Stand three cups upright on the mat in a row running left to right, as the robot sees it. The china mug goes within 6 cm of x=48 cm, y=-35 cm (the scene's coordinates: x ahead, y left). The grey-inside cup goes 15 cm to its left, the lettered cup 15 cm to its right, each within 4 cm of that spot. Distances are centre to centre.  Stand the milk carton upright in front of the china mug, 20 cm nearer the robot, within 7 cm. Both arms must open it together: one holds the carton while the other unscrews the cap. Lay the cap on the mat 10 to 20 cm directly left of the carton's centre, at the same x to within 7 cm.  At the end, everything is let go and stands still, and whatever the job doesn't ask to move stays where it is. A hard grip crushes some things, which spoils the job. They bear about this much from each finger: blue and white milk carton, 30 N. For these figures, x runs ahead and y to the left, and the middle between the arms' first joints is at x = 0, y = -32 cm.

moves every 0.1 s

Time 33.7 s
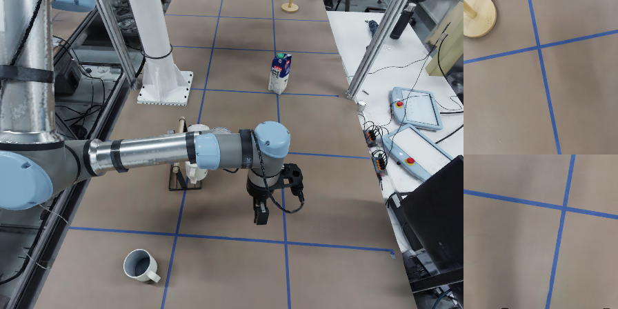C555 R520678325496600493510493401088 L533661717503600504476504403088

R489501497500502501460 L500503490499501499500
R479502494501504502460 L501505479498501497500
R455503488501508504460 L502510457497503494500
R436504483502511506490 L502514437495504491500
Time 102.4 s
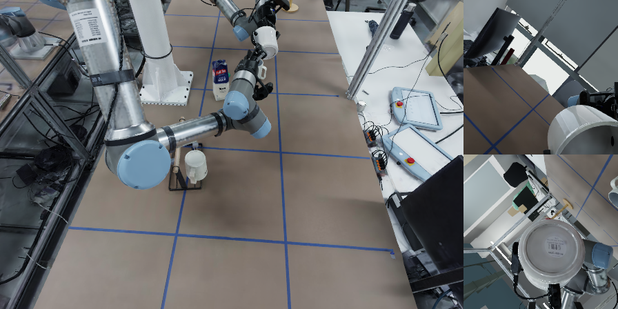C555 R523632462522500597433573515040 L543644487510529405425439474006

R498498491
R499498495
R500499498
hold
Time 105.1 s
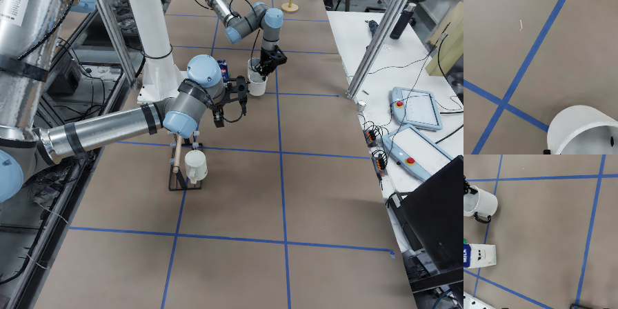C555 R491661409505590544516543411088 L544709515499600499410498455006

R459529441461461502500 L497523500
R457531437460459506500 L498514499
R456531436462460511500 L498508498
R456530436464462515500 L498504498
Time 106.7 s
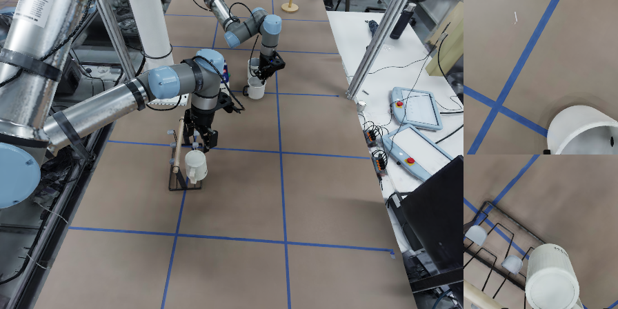C555 R473675382480597485566502425088 L544714514499600500410499456006

R493534493 L501500501500499500529
R490547490 L501500501500500500529
R489552490 L501489501500500500522
R489553490 L501478501500500500508
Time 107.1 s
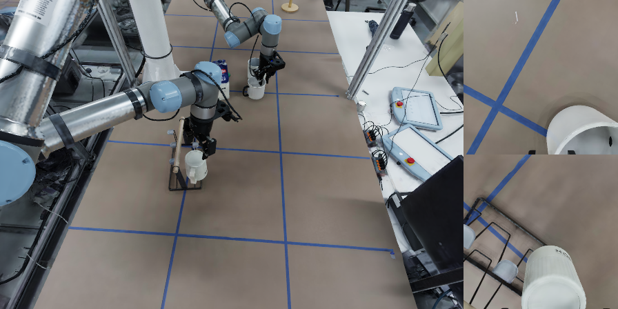C555 R471685380480597485566502425088 L544713514499600500410499456035

R490546491 L500461500497501499500
R491539493 L500447500495503498500
R493529494 L499444500489505496500
R495520496 L498446500485507495500
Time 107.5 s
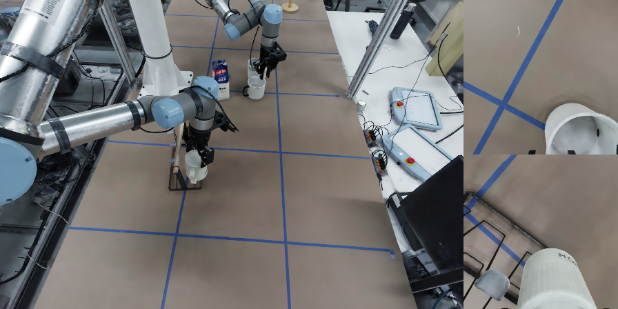C555 R469694379480597485566502425088 L544704514500600497410498457035

R497513497 L495442499476511492500
R498507498 L492436498468514489500
R499504499500501500460 L488427497460518486500
R500501499500501500460 L485418496454520484500
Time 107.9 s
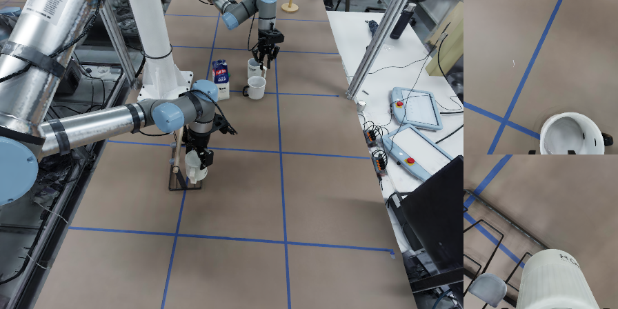C555 R468697378480597485566502425087 L543688513506596471405497468035

R500500499500501500460 L481414496452522483500
L478411496450522482500
R501490499500501501460 L475412497451522482500
R502481499500501501460 L473413498451522483500
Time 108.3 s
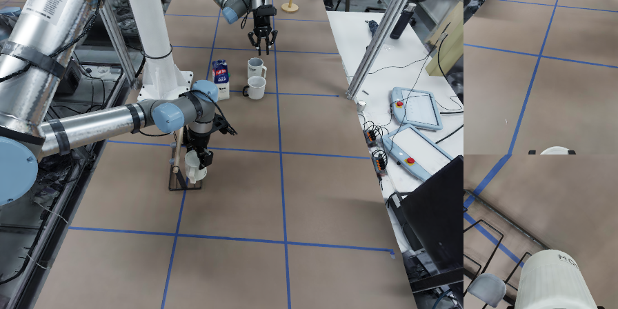C555 R468696378480597485565502424078 L538667511511574434401502486035

R503469499500500500460 L472415498451522483500
R504460501 L471416499452522483500
R505455501 L471421500453521484500
R504451501 L471423501454520484500
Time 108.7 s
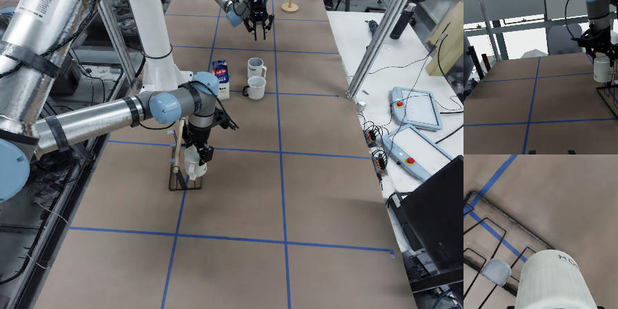C555 R469688378480597485565502424078 L532647509505541409401514501035

R504447500 L476435501461517486500
R505442501 L480445501468514489500
R506446502 L487463501478509492500
R505451502 L492477501487506495500
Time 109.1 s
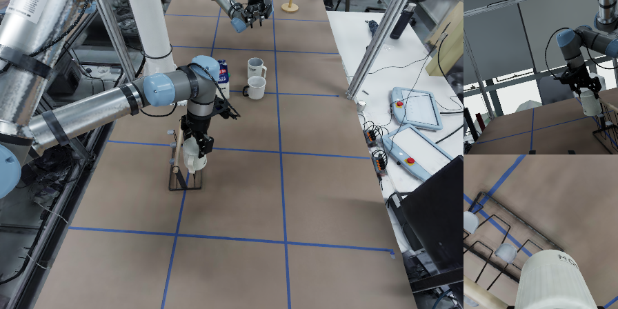C555 R470675378480597485565502424078 L527633509496514401403525508035

R504465501 L496488501493503497500
R503477501 L498494500496501499500
R502487501 L500497500
R501493501
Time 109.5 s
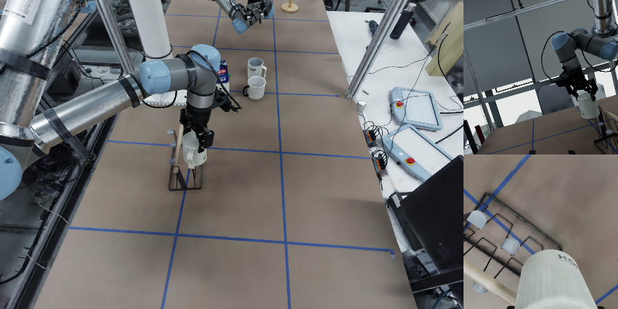C555 R470669378480597485565502424078 L526631509494510401404527508035

R501497501
R501498501
R501499501
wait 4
R504497509504501497490
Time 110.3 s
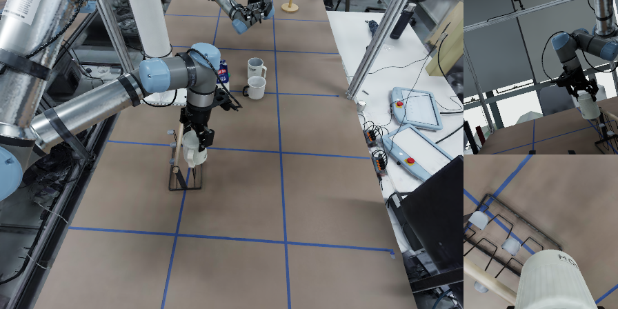C555 R471668378480597486565502424078 L526631509494509401404527508035

R508494518508502494490
R516487537516504489490
R523482552523506484490
R529477566529508482490
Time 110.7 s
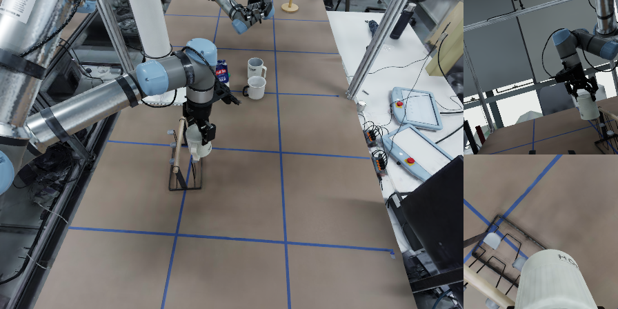C555 R474666386488599497564506423078 L526631509494509401404527508035

R533474576534511481490
R534473581538513484490
R535472585540514486490
R534472586542515491490
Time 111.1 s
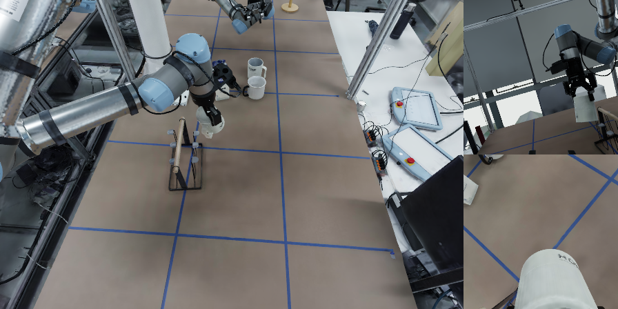C555 R483660406504596528558520421078 L526631509494509401404527508035

R534472586543515495490
R534473586544513500490
R533473585545512504490
R533474586545509508490
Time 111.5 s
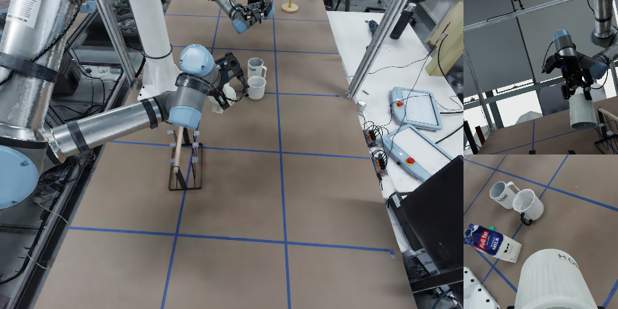C555 R492653427512580559549547427078 L526631509494509401404527508035

R533474586546507510490
R534473588546503513490
R535473589547499515490
R536472589547494517490
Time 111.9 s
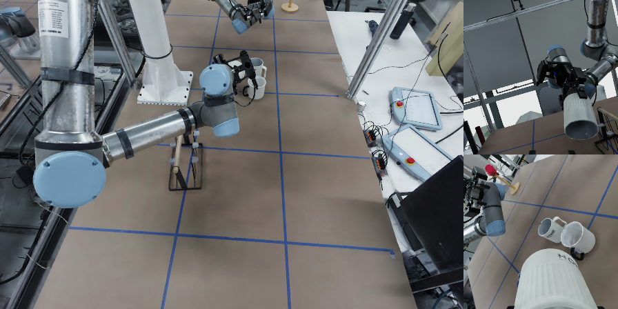C555 R501647448509552585541576449078 L526631509494509401404527508035

R537472589546489517490
R536473585543485516490
R535474580540481515490
R529479566533482512490
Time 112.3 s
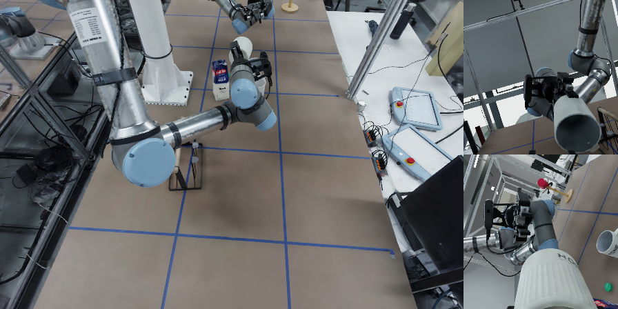C555 R510640469495519598533593484078 L526631509494509401404527508035

R523483553527484509490
R515489535518489506490
R508493522511493504490
R504497512506496502490
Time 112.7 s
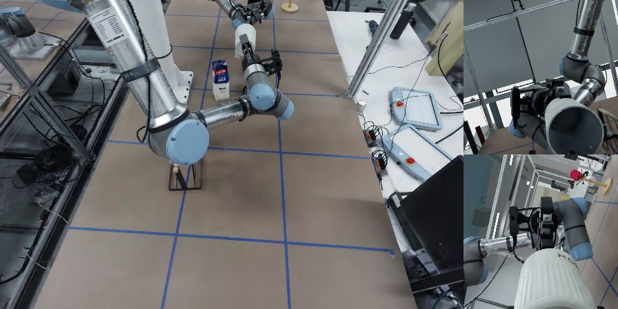C555 R514637479484500599528596504078 L526631509494509401404527508035

R502499506503498501490
R501500503
hold
hold
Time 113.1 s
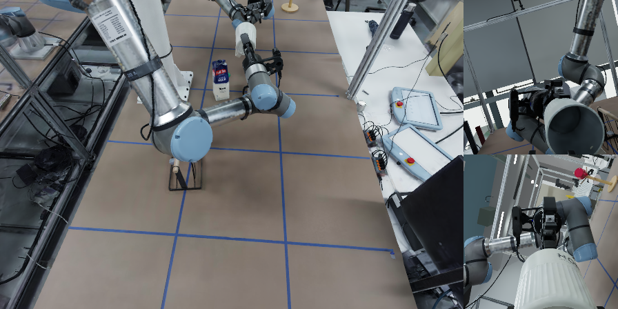C555 R515636480482498598528596507078 L526631509494509401404527508035

hold
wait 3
L499501490
L499501480501499499500
L498503463
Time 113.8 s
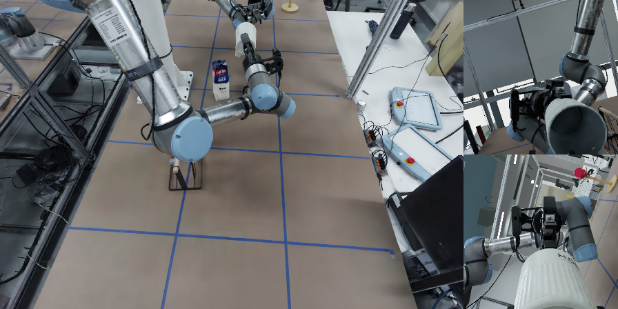C555 R515636480482498598528596507078 L526631508495509401404527508035

L496503448
L496504445
L496504447
L496503454
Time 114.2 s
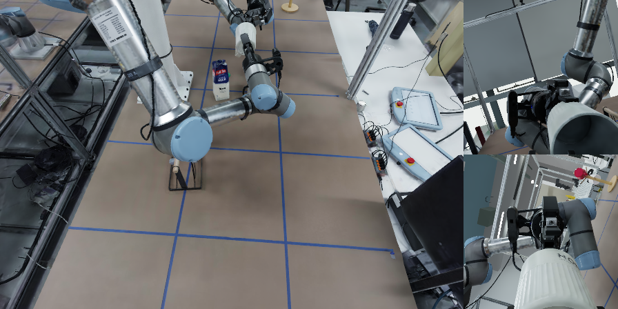C555 R515636480482498598528596507078 L526632496495510401404528507035

L496503461
L497502473
L497501482
L498500489500499500466
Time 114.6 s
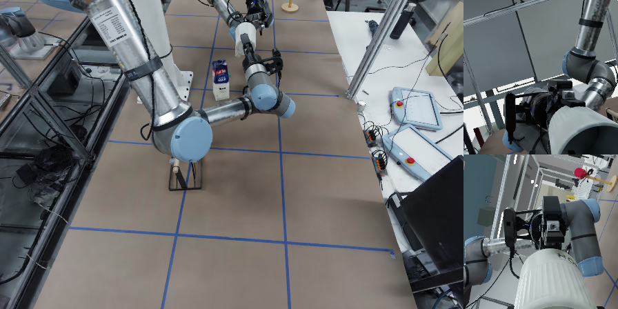C555 R514637480482498598528596507078 L526633489495510401404528507035

L498500494500499500466
L498500496500500500466
L498499497
L498499498499500500475
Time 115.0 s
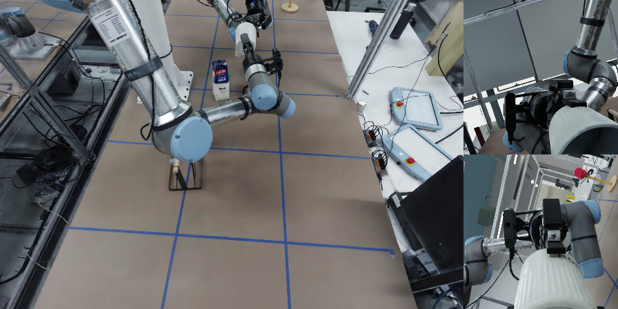C555 R514636480482498598528596507078 L526633488496510401404528507012

L498499499499500500489
L499499499499500500494
L499499500500500500494
L500500500500500500494
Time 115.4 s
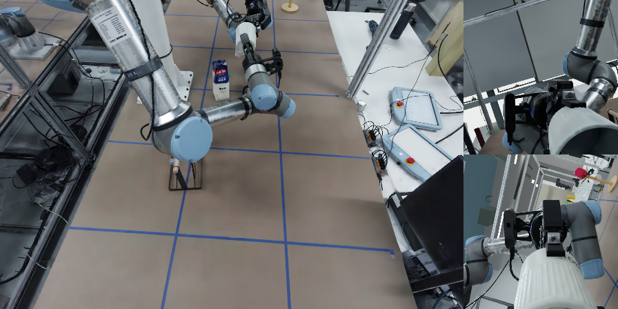C555 R514636480482498598528596507078 L525633488496510401404528506007

hold
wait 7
R500500501499500500514
R500500501499500500510
R500500501499500500510
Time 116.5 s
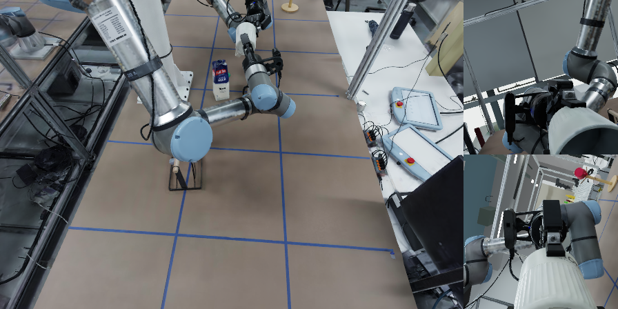C555 R514636480482498598528596507078 L525633488496510401404528506007

R500500501500500501510
R500500500500500500508
hold
hold
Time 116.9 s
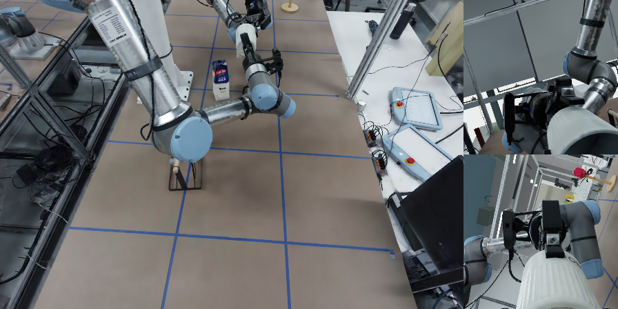C555 R515636480482499598528596506087 L525633488496510401404528507005

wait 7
R499501488
R499502476
R499503466
R499504460
R499504468
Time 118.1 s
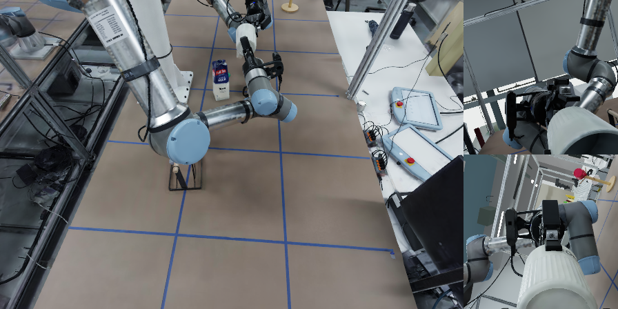C555 R514637473482499598528596506087 L525633488496510401404528507005

R500503477
R500502486
R500501492
R500501496
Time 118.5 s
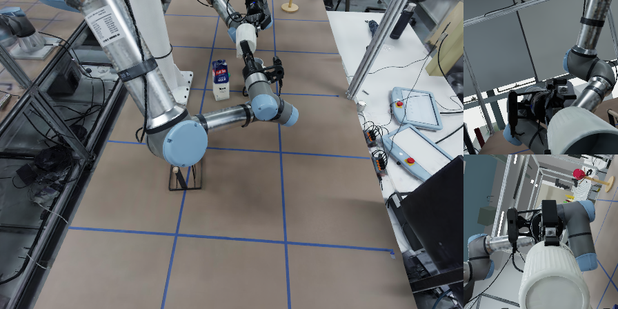C555 R514637469482499598528596506087 L525633488496510401404528507005

R500500498
hold
hold
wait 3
R501502491496504498500 L502508498505497503496
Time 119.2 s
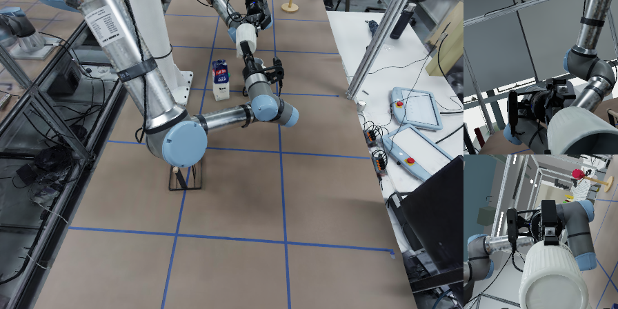C555 R514638469482499598528596506087 L525633488496510401404528507005

R502503482491507495500 L504517496510494505496
R505507463482513490500 L509534491520489511496
R508510447474519485500 L512549487528484515496
R511513432466521480500 L516563485536480519496
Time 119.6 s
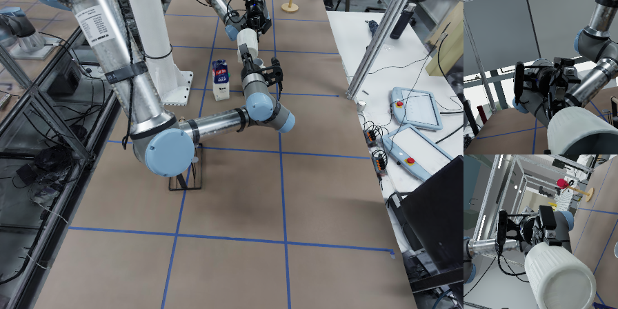C555 R516639461492512599534593491087 L527639486503523403402520502005

R512515422461522477500 L518572484541476522496
R513516415458519475500 L519578484545474523496
R513517412456516474500 L519582485547473524496
R513517409454511475500 L517582485548473525496
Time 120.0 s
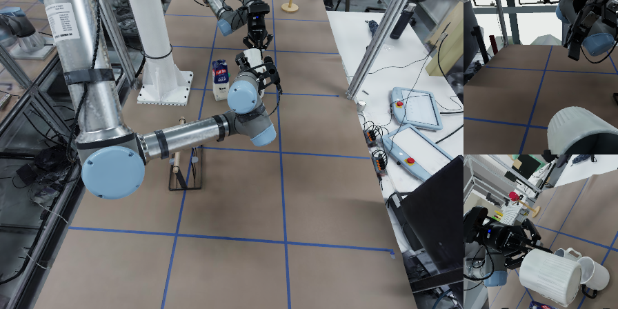C555 R520643442515544589548575455087 L533658482514558420401503485005

R513517408453507477500 L515582486548473525496
R513517406453502480500 L513582488549472525496
R513517404453499483500 L512584490549472525496
R513518403454495488500 L510582492548472525496
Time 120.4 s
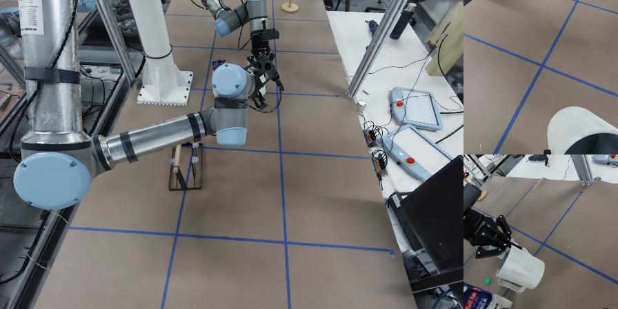C555 R524647420529570565556542429087 L537678478513587453408493462005

R513518403454493492500 L507579494547473524496
R512517405457491497500 L504574495542476522496
R511517407460491501500 L502569497537479519496
R509514421468492504500 L499560498526485514496
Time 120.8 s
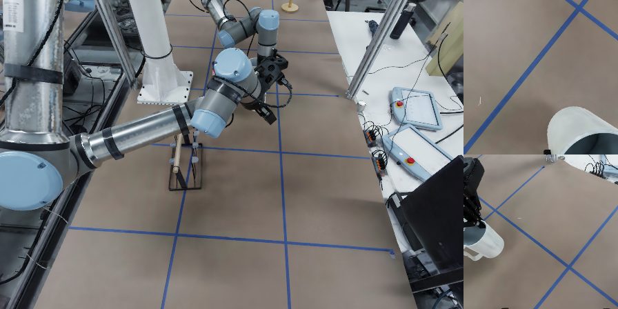C555 R528651397530587538562512423087 L539697477502599488419494441005

R507512435475493505500 L498552499517490509496
R504507457483495504500 L497542499509495505496
R503504474490497503500 L497534499505497503496
R502501487495498501500 L497523498
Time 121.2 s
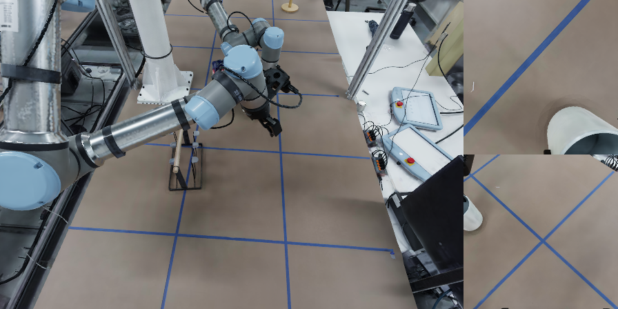C555 R529654385526594524565501424087 L539708477496600499423497436005

R501500494 L498514498
R501500498 L498507498
L498503498
L498501498
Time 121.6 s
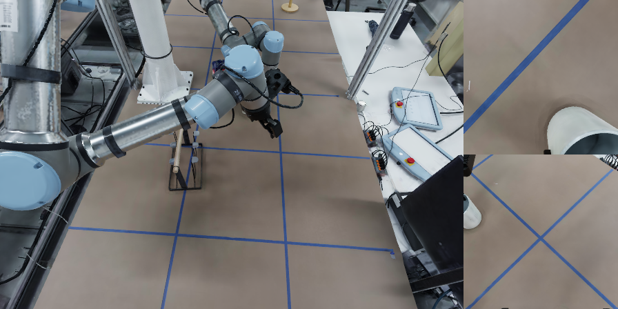C555 R529654384525594523566501425087 L539711477496600500424497435005

L498500498
L499500498
L499499498
hold
hold
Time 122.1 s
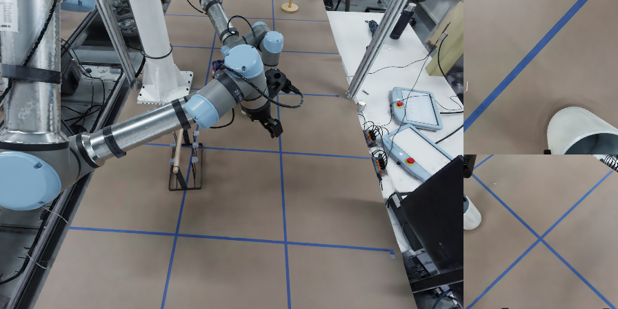C555 R529653384526594523566500425087 L539711477496600500424497435005

hold
hold
hold
L500500501500500500530
L500500501500500500530
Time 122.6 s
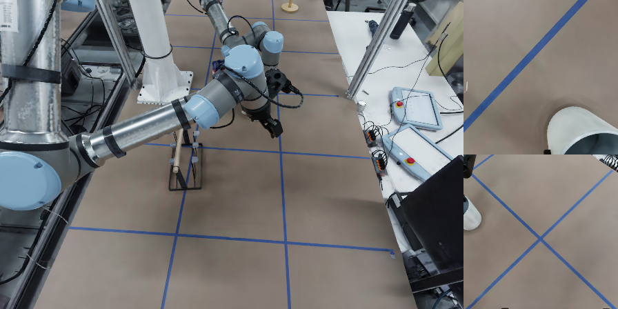C555 R529654384526594523566500425087 L539711477496600500424497435005

L500500501500500500530
L500501501500500500530
L500501501500500500522
L501502502500500500508
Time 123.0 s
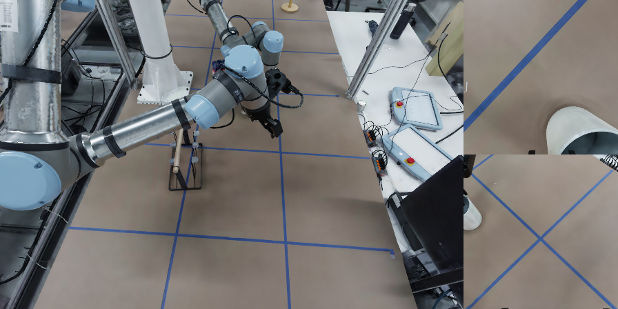C555 R529654384526594523566500425087 L539711476496600500424496435035

L501502502
hold
hold
hold
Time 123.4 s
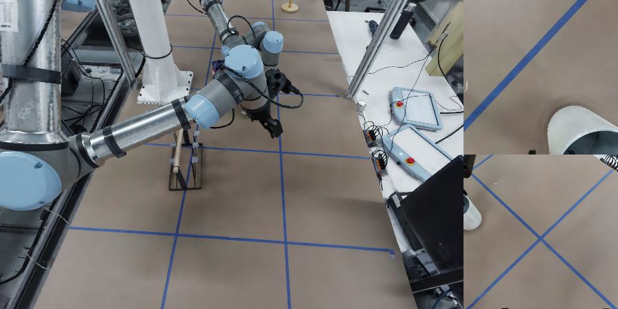C555 R529654384526594523566500425087 L539711477496600500424496435034

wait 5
L500489500
L500478500
L500459504500500500540
L501443508500500500540
L501431525500500500540
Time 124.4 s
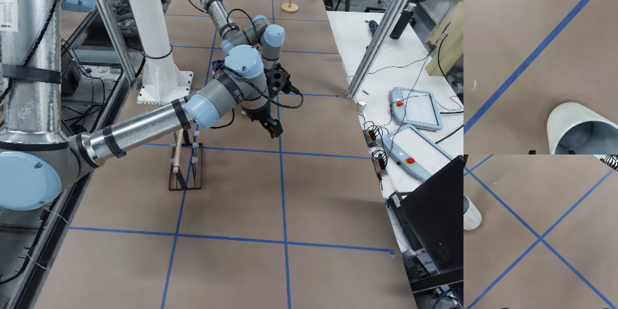C555 R529654384526594523566500425087 L539703477496600499424496436039

L502424541500500500540
L502424560500500500540
L501426575500500500531
L501433587500500500517
